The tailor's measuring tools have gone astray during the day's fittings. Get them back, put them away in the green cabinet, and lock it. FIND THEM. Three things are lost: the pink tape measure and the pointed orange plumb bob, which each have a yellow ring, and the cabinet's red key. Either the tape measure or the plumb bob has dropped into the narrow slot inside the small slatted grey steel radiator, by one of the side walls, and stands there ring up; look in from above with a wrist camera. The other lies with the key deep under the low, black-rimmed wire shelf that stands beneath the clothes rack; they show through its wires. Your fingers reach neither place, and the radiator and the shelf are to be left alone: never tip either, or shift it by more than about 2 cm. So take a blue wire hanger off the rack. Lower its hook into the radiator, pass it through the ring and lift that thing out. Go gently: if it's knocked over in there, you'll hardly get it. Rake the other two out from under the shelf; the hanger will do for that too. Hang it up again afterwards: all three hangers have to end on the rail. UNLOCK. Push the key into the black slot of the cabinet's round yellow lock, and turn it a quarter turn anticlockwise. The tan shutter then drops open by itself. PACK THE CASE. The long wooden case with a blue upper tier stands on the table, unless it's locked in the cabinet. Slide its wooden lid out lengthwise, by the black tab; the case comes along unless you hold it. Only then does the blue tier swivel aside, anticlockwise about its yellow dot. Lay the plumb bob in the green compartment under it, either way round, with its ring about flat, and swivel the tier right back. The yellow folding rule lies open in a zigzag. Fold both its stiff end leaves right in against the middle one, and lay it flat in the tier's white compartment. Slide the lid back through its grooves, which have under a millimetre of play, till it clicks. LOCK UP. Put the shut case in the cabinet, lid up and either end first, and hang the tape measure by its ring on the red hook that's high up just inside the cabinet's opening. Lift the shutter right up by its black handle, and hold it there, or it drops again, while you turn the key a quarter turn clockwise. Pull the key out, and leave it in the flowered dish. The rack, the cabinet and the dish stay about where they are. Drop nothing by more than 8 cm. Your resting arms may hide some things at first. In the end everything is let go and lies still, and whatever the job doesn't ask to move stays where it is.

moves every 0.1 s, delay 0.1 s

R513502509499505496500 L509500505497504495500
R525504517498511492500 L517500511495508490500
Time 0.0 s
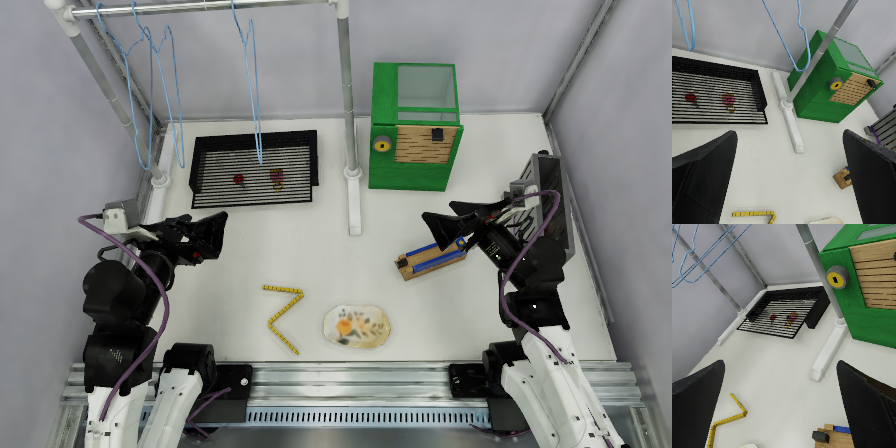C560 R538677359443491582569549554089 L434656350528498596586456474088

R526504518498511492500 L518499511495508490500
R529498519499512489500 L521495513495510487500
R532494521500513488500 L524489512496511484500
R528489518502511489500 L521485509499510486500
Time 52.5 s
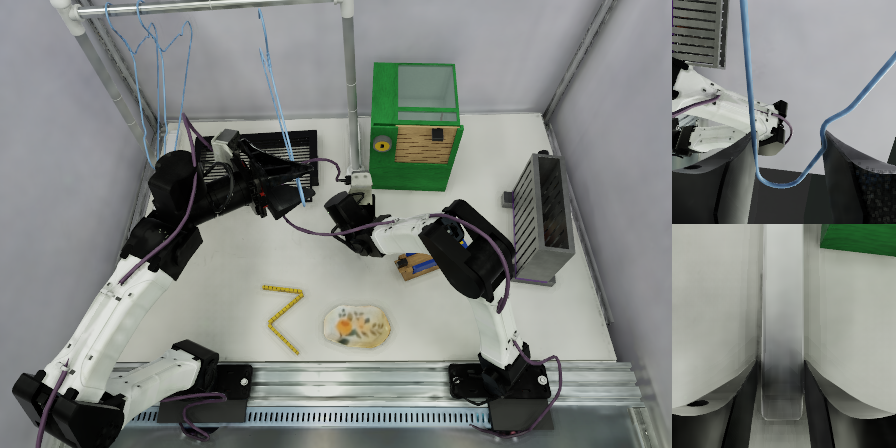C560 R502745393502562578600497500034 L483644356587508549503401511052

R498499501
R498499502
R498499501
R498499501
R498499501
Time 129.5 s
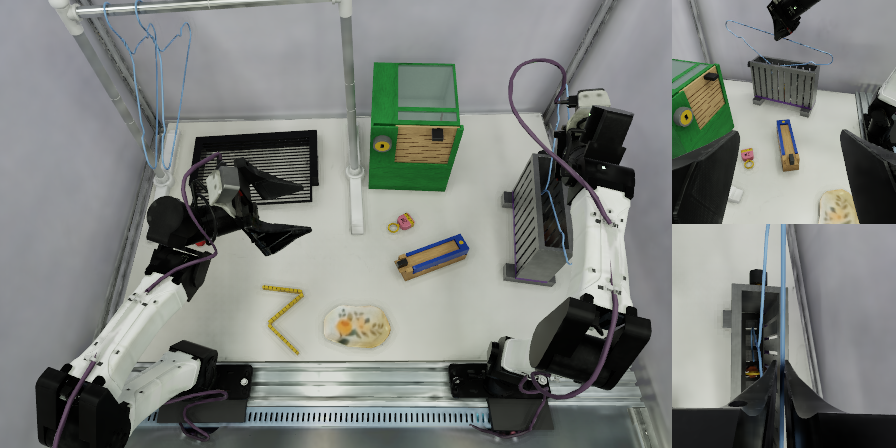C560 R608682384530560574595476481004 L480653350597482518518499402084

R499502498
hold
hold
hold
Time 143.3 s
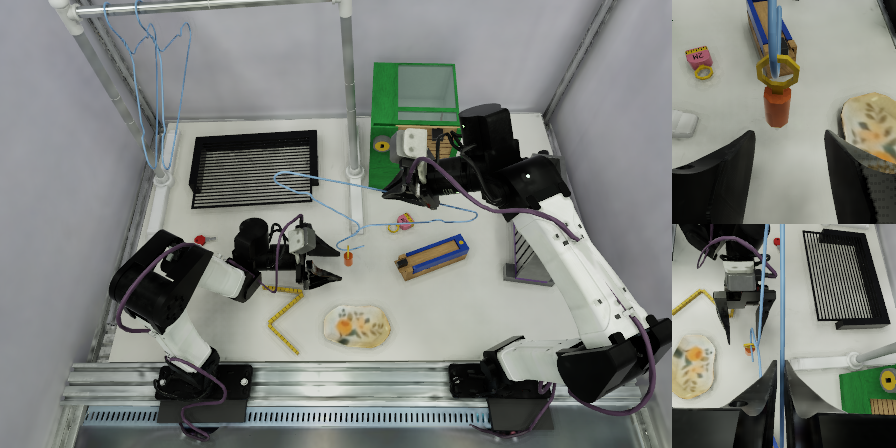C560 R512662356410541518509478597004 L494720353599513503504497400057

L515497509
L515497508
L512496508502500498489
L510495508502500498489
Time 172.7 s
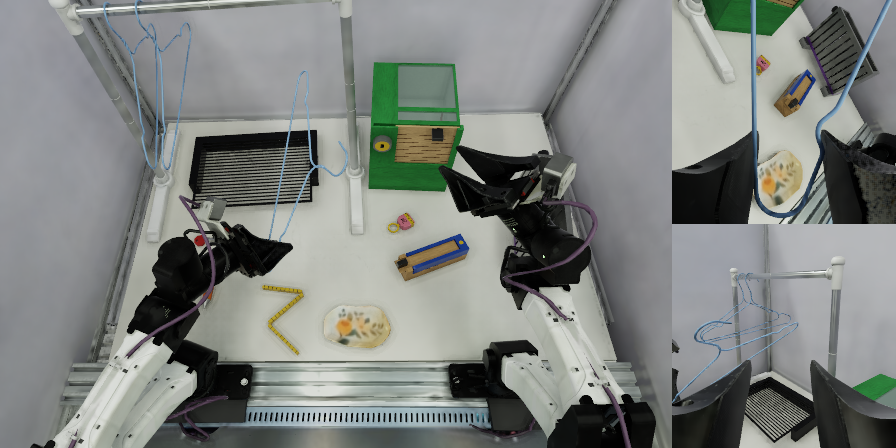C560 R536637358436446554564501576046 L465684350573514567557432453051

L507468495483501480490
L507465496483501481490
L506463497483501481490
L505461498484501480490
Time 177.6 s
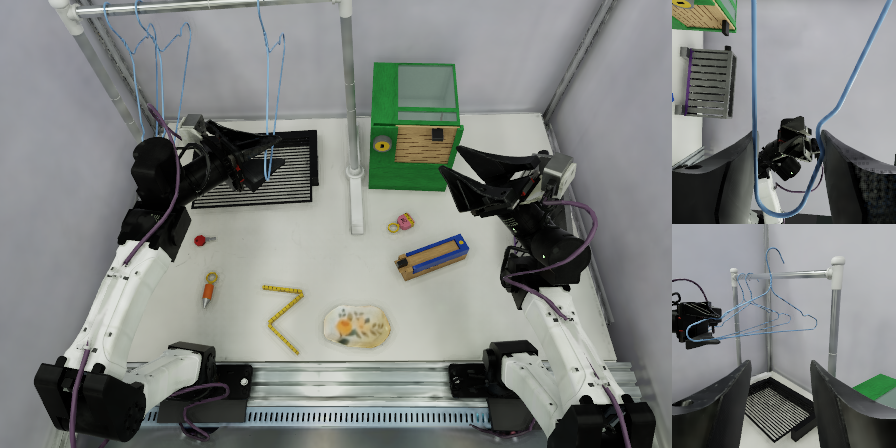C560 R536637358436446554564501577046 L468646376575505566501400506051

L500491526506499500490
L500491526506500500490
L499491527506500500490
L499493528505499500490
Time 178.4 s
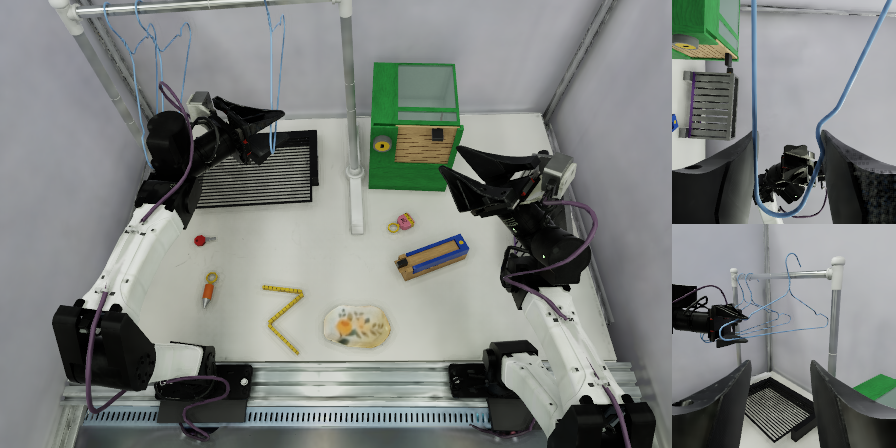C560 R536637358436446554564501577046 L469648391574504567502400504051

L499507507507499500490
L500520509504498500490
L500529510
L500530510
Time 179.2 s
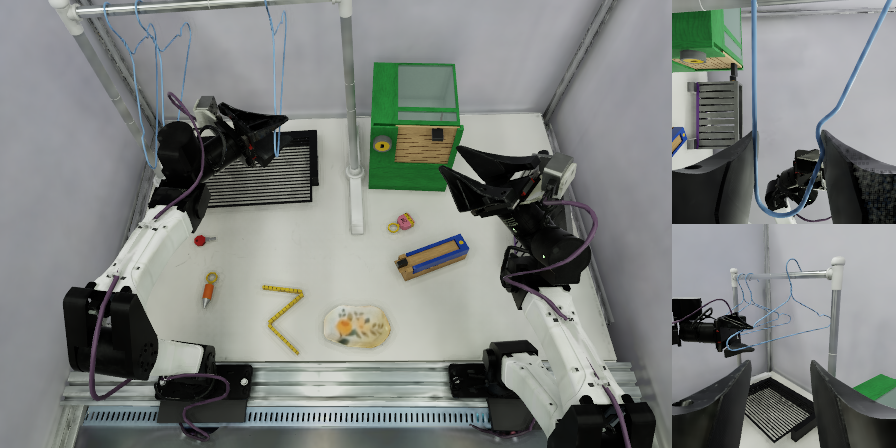C560 R536637358436446554564501577046 L469654394574498567501400497051

L499517505
L499514503
L499514504
L499515503499498501490
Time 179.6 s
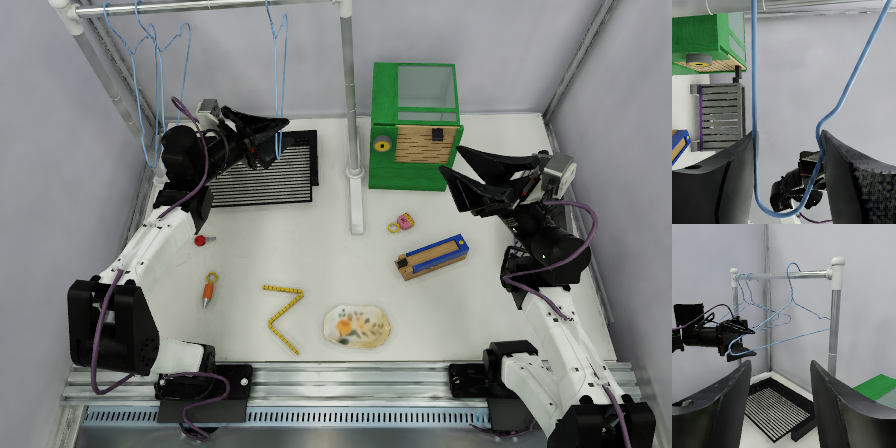C560 R536637358436446554564501577046 L469657395574498567501400496051

L499517504498498501490
L499517504498498501490
L499515504498498501490
L499512503498498501490
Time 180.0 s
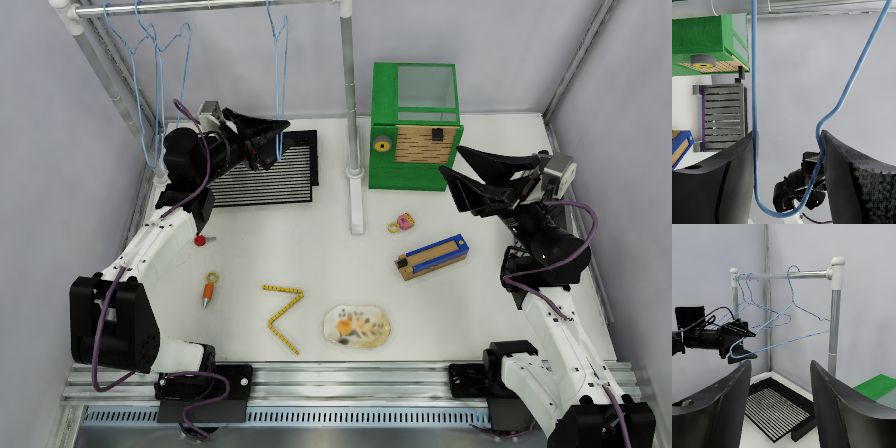C560 R536637358436446554564501577046 L470659396574498567501400496051

L498510502498498501490
L498509502498498500490
L498509502498498500490
L499508501
L499505501
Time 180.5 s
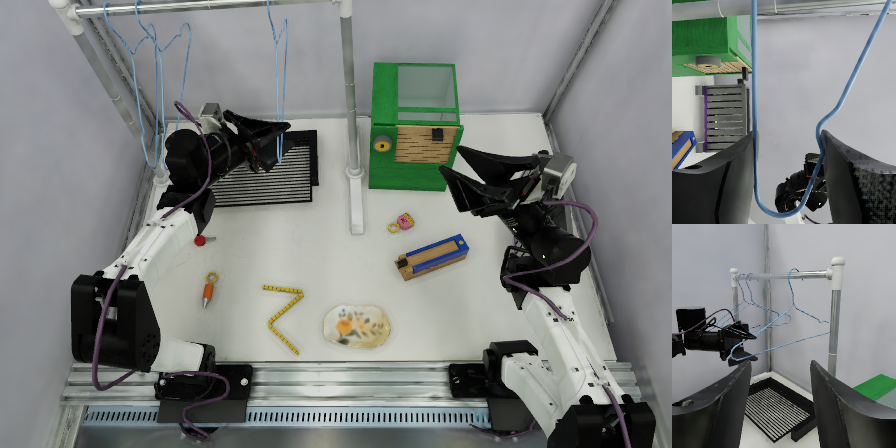C560 R536637358436446554564501577046 L469661396574499568501400497051

L499502501
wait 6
L500503500
L500505500
L500505500
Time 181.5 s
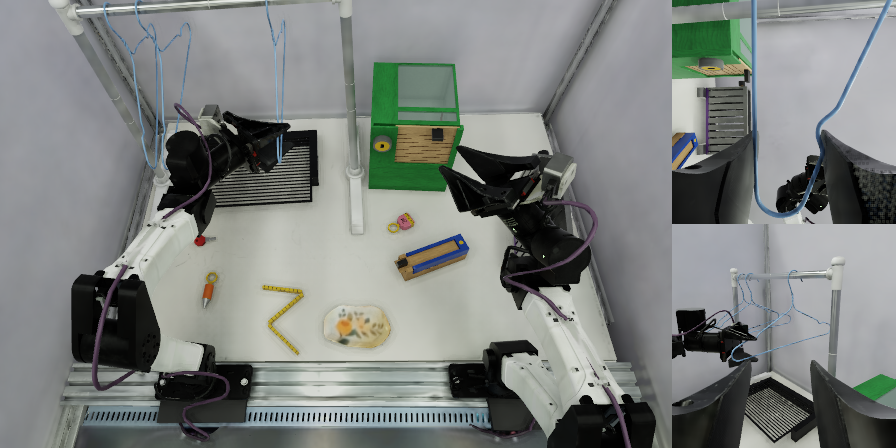C560 R536637358436446554564501577046 L469661396573499568501400497051

L501504499
L501504499
L501504499
L501504499
L501504499499500500534
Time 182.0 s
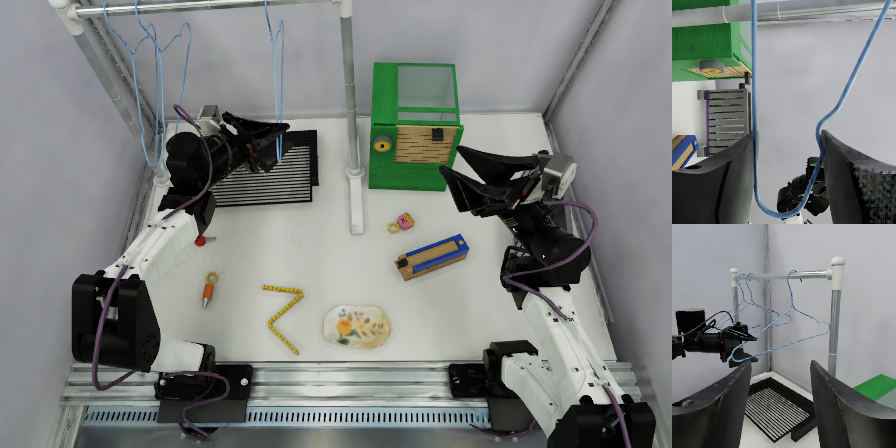C560 R536637358436446554564501577046 L469662397572498569501400496051

L501503499499500500534
L501503499499500500532
L501497500
L501496500
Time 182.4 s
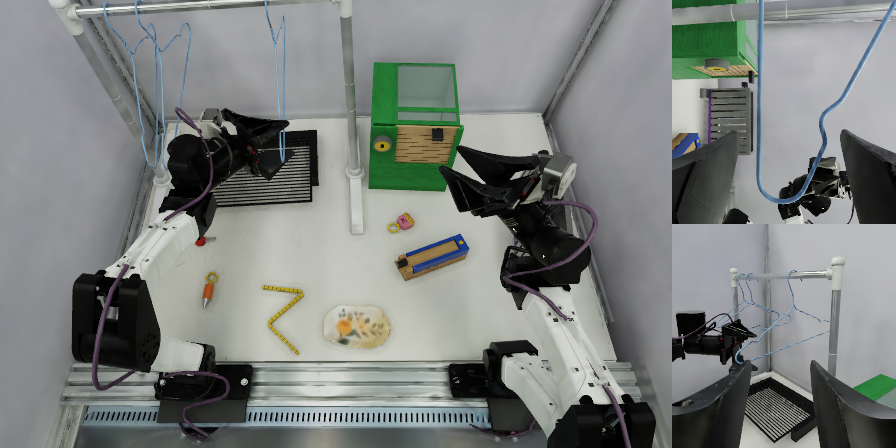C560 R536637358436446554564501577046 L469664397572499569502400498084

L501496500
L501496500
L497496486
L494497471
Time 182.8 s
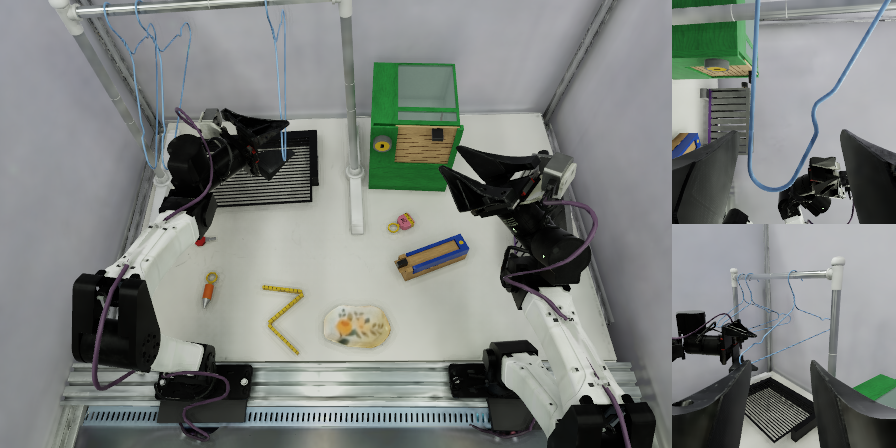C560 R536637358436446554564501577046 L469664397572499569502400498084

L493497468
L491494459
L490493458
L491501465
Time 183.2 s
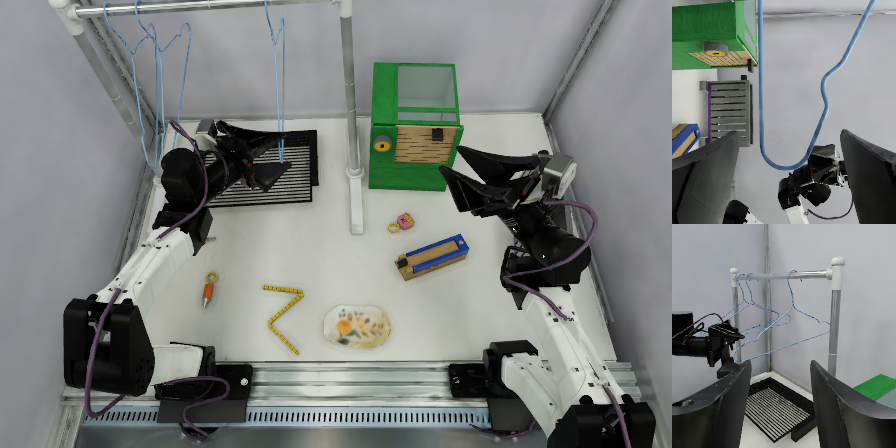C560 R536637358436446554564501577046 L467663388572499569501400496084

L491516474497499501500
L492530483495498501500
L492539487494497501500
L489542492492493502500
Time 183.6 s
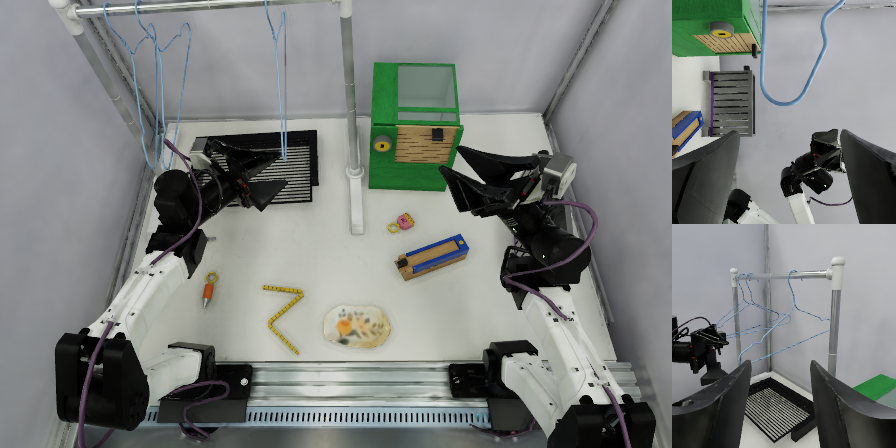C560 R536637358436446554564501577046 L465668379572501570502400500084

L485535497492489503500
L484525501494488503500
L481528503490486505479
L478533504486484507479
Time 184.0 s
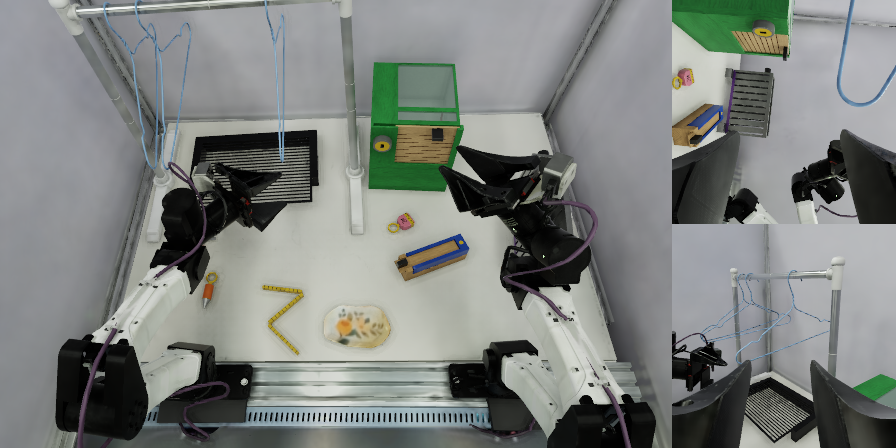C560 R536637358436446554564501577046 L463680377567510573504401510081

L474536503483482509464
L471538501481481511478
L469539498480480512482
L467537496479481513500
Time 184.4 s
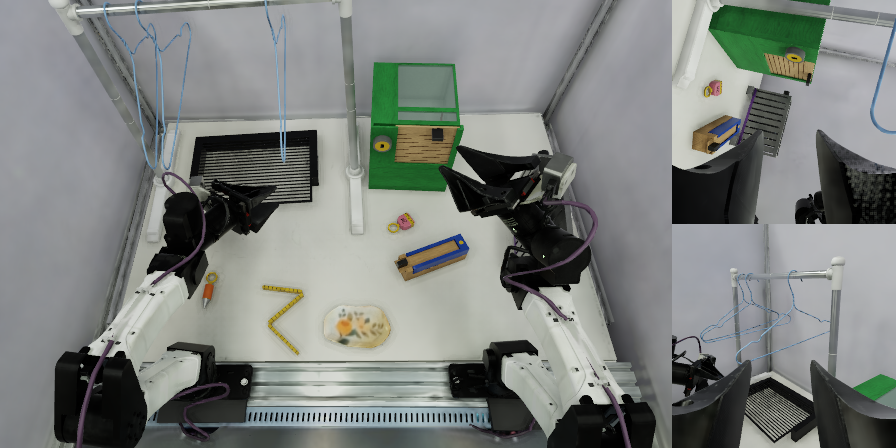C560 R536637358436446554564501577046 L457689378555526580508404526043

L467533495479481514500
L467527496479482514500
L467521498480482514500
L468519497480483513500
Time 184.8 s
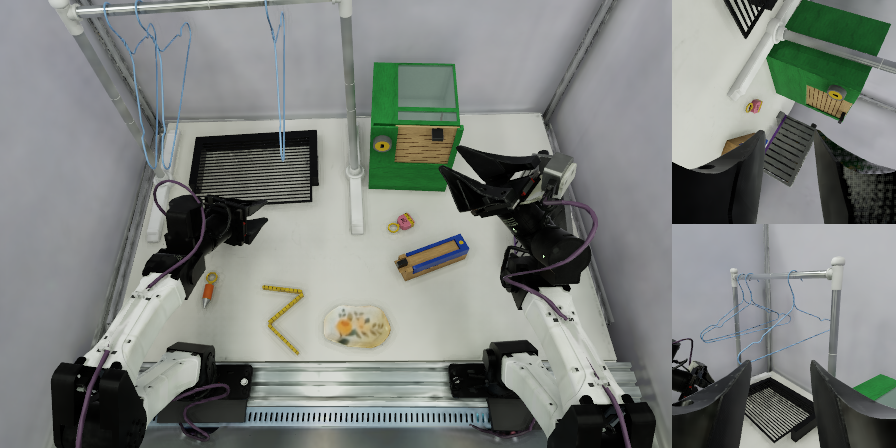C560 R536637358436446554564501577046 L449700376537549579512413548040

L469522497478483513500
L469524497477483512500
L469523497476483512500
L469521497477483512500
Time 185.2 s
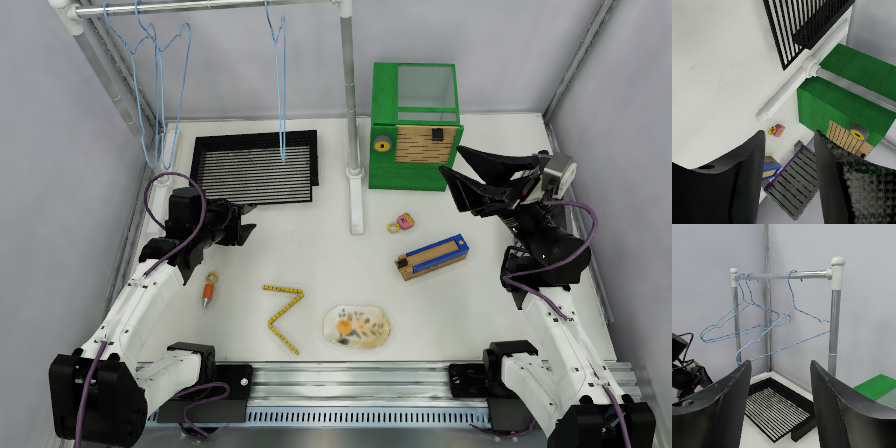C560 R536637358436446554564501577046 L442705375522565573515424563040

L469519498477482512500
L469519497477482512500
L469518498477482513500
L468518497478482513500
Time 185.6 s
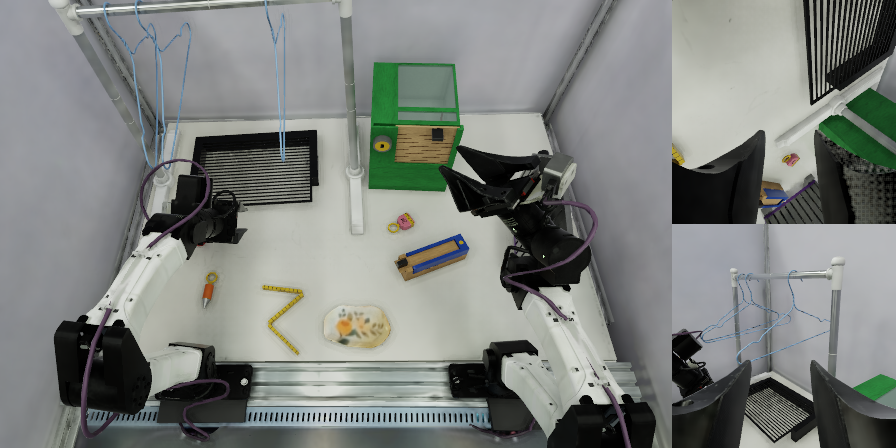C560 R536637358436446554564501577046 L436711376504581559512441580040

L468517498478482514500
L468517498478482515500
L467517499478482517500
L467518499478482517500
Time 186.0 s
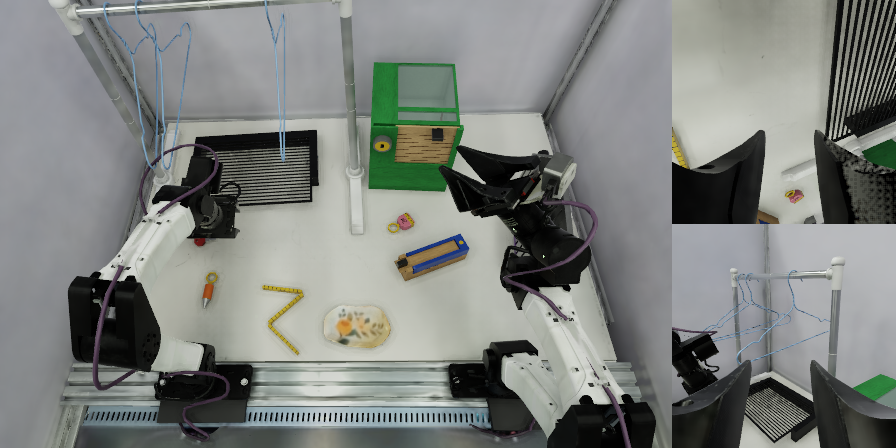C560 R536637358436446554564501577046 L429717378486591539505462592040

L466519498478482519500
L466520498478483519500
L467519497480484520500
L469517496482486519500
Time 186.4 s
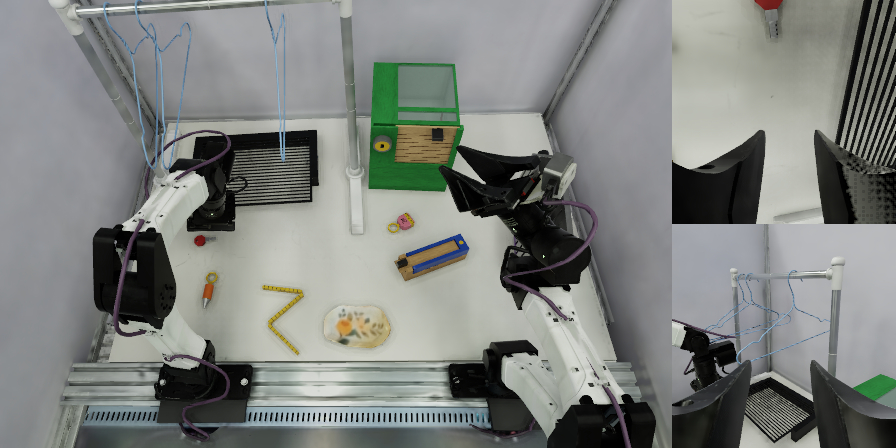C560 R536637358436446554564501577046 L423724382469593518495479598040

L471513493484488517500
L474507493486491516500
L477504493488492514500
L479501492490494512500
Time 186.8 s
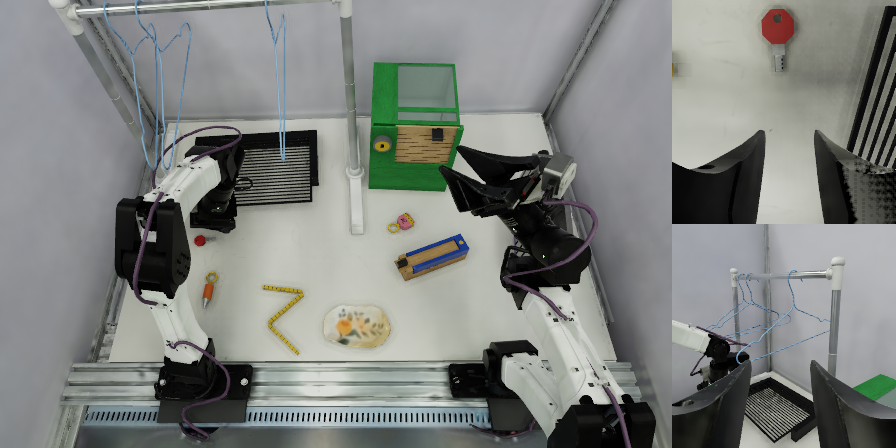C560 R536637358436446554564501577046 L418730384456590503488491599040

L480501491490495511500
L481500490491495510500
L482500492491495510500
L482500492491495510500
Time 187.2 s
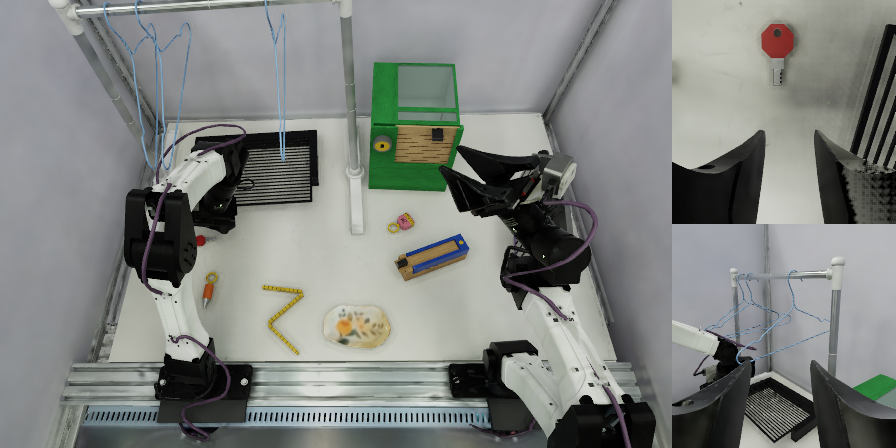C560 R536637358436446554564501577046 L416733385451587497484495599040

L483498491492496509500
L484496490493497508500
L485493488494498507500
L486492489494498506500
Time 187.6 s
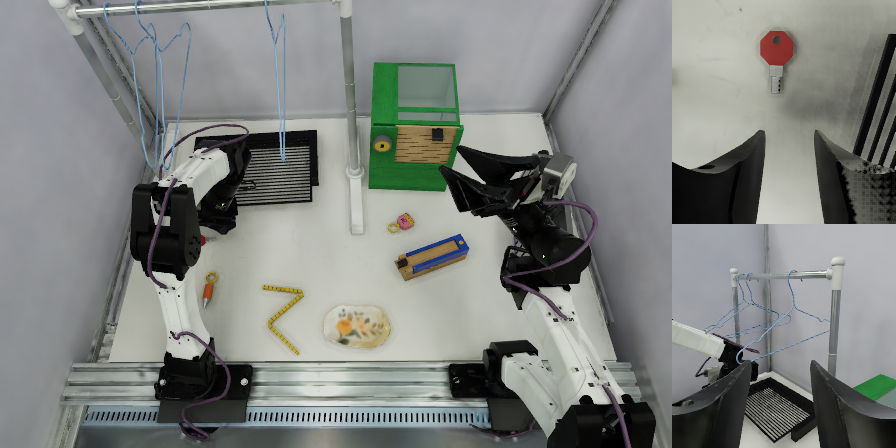C560 R536637358436446554564501577046 L415734385448585493482497598040

L487493490495498506500
L487493490495498505500
L489494490495499505500
L492496491495499503500
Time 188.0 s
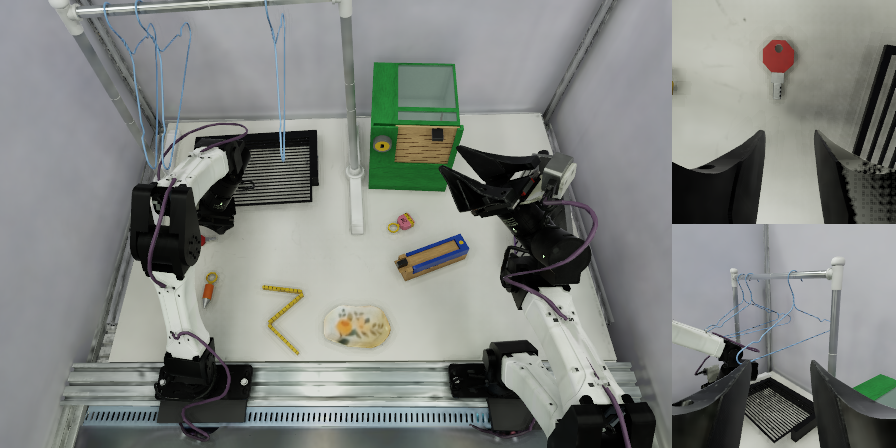C560 R536637358436446554564501577046 L413733384446584491481498598040

L496498494497500502500
L499499497
hold
hold
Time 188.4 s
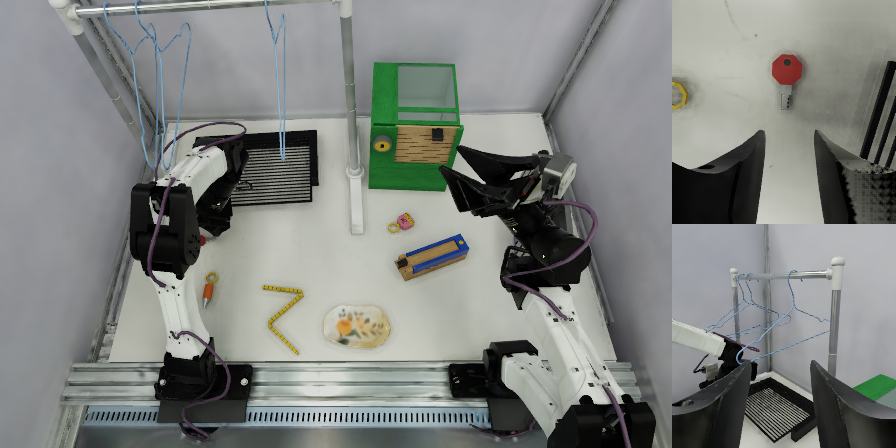C560 R536637358436446554564501577046 L411732383444582488481501598040

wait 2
L496509498500503499500
L492516497500505499500
L488521496500507499500
L491514499501506499500
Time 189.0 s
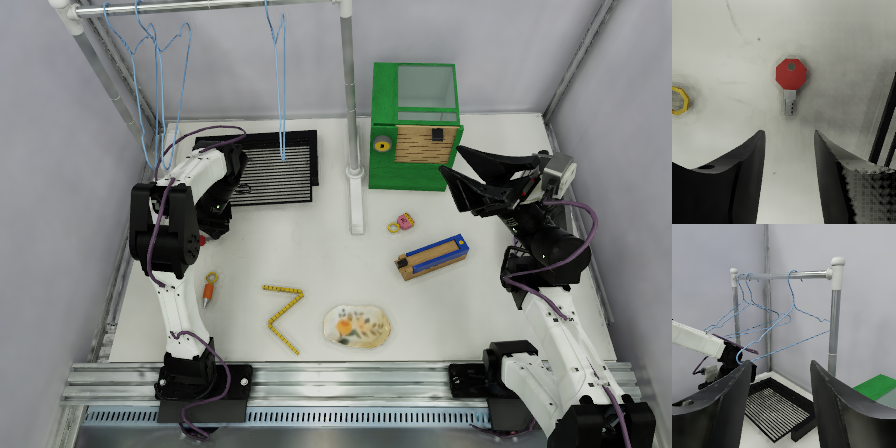C560 R536637358436446554564501577046 L410735381444582487482503598040

L493509505504506499500
L495505507505505500500
L494506504504505500500
L494503504504504500500
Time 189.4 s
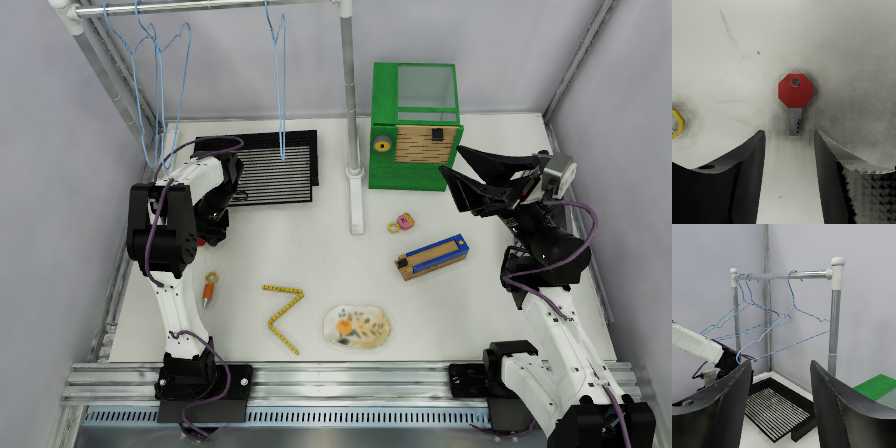C560 R536637358436446554564501577046 L407740380444582488485505599040

L494502504504503500492
L494502504504503500492
L495503503504502500495
L495502503504502499500
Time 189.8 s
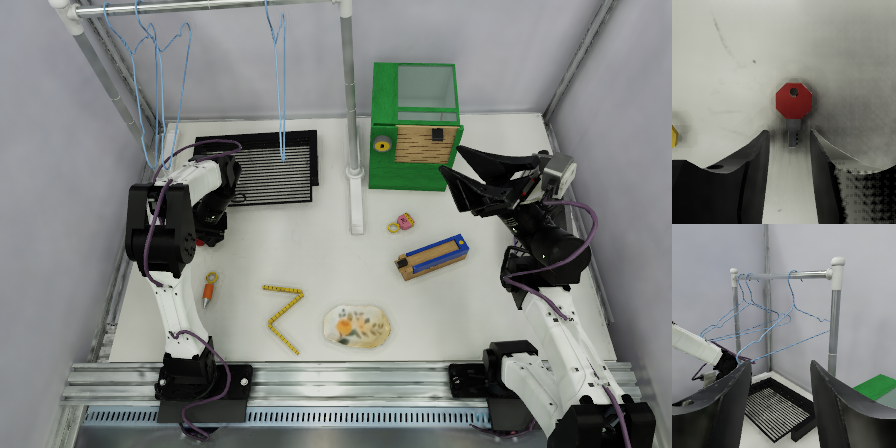C560 R536637358436446554564501577046 L406742380443582489486504599033

L496501503504502499500
L496501503503502499500
L497501502503501499500
L498501502
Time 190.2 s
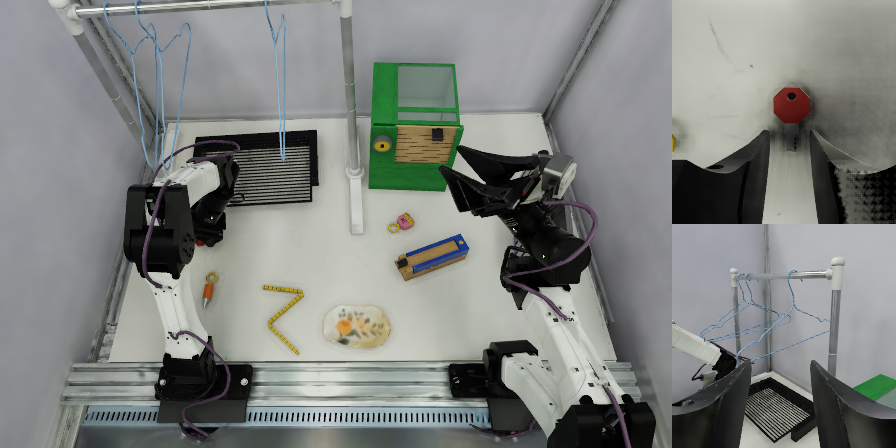C560 R536637358436446554564501577046 L405742380443582490487503599033

L498501502
L499501502
L499501502
hold
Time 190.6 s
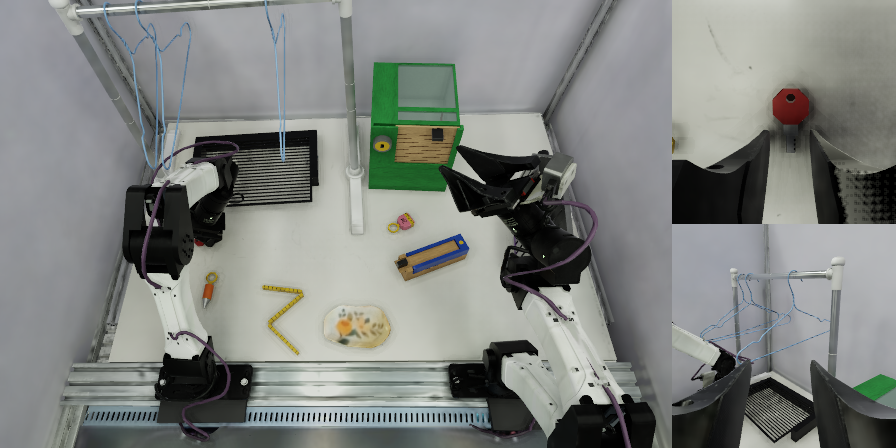C560 R536637358436446554564501577046 L405742381444582491487502599033

hold
hold
L501500501500500500467
L501501501500500500467
